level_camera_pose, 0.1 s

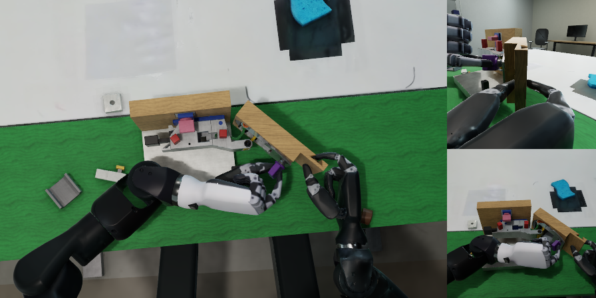R 156 1123 124, -80 -4 61, 61 -1 80, 13, tips 7 99 171, 8 133 184, -6 94 121, -25 98 124, -43 98 120. L 94 1107 106, 71 22 66, 70 -25 -67, 10, tips 5 120 161, 5 157 166, 14 113 108, 34 116 106, 51 119 104. Camera 1218, 0 99 13, 100 0 0
R539781281420496561561499580013t500500500i500500500m500500500r500500500l500500500 L524777276571522566570475433010t500500500i500500500m500500500r500500500l500500500

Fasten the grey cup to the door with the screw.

R539781281420496561561499580000t500499500 L524776276569524568571492430000
